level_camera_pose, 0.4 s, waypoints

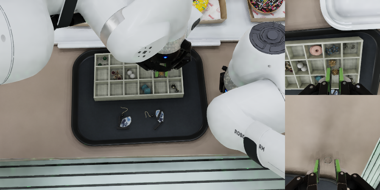R 208 838 289, 0 100 0, 26 -1 -97, 34. L 43 821 388, 0 100 -1, 100 0 3, 15. Camera 866, -1 93 37, 100 1 0
R552709322500600500526499403034 L511705347500600499600500503015

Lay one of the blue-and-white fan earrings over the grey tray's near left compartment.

R552697323500600500527500404083 L508701344500600499600500503045
